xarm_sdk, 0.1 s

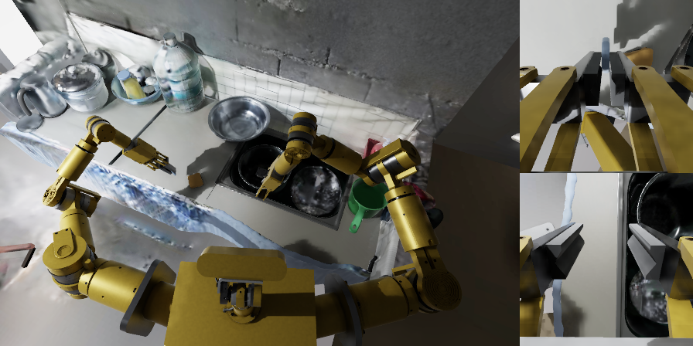R 378 -18 386, 22 24 -94, 93 -34 13, 44. L 539 389 224, 11 -46 -88, 21 -86 47, 7. Camera -154 -31 1330, 54 2 -84, 6 -100 1
right.set_servo_cartesian([378.1, -18.2, 385.5, 172.1, -17.5, 72.4])
right.set_gripper_position(412)
left.set_servo_cartesian([538.5, 389.3, 224.3, 152.1, 0.0, 13.7])
left.set_gripper_position(70)

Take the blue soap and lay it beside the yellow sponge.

right.set_servo_cartesian([377.9, -17.9, 385.3, 172.1, -17.5, 72.4])
right.set_gripper_position(410)
left.set_servo_cartesian([538.9, 389.1, 219.2, 152.1, 0.3, 13.4])
left.set_gripper_position(0)
